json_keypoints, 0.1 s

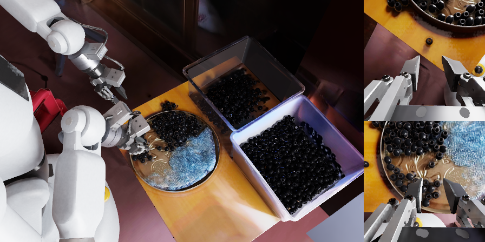R 341 -30 85, 46 10 -88, 20 -98 0, 33. L 325 163 73, 34 -32 -89, -68 -73 0, 35. Camera 273 -500 1018, 19 47 -86, 93 -37 0
{"right": {"points": [286.1, -41.2, 190.4, 336.2, -3.7, 84.7, 346.6, -55.7, 84.5]}, "left": {"points": [284.2, 200.9, 179.0, 306.0, 142.9, 72.6, 343.7, 183.1, 72.7]}}

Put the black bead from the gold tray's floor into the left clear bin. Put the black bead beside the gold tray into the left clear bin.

{"right": {"points": [289.5, -38.9, 183.5, 339.4, -3.2, 77.3, 349.7, -53.5, 77.6]}, "left": {"points": [283.9, 201.4, 178.8, 306.0, 143.7, 72.3, 343.2, 183.7, 72.4]}}
